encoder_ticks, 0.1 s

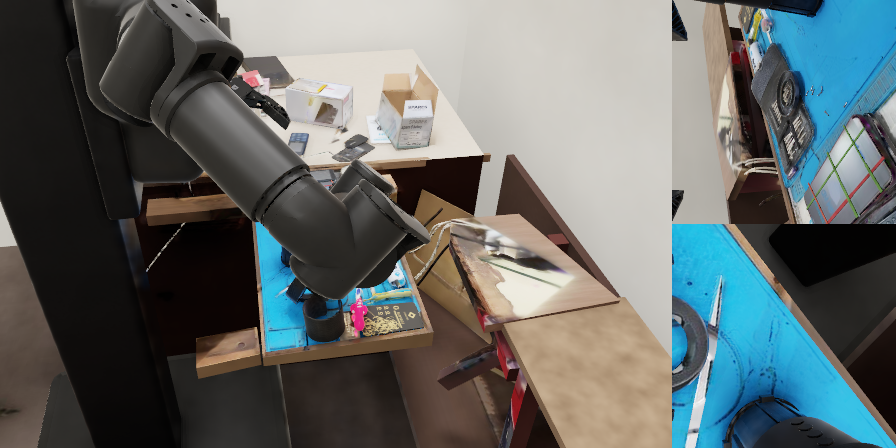R joints -58 -44 105 -119 6 22 54, 181 -32 16, -32 27 -91, 64 77 0, 86. L joints 28 107 -68 -124 -157 53 -40, 160 274 176, 69 -52 -50, 60 80 0, 90. Camera 102 -937 836, 12 79 -60, 99 -15 0
1389,1544,3242,696,2116,2296,2664,86,2366,3268,1274,638,258,2655,1598,90

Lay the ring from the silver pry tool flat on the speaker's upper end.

1393,1549,3244,704,2118,2293,2661,85,2366,3268,1274,638,258,2655,1598,90
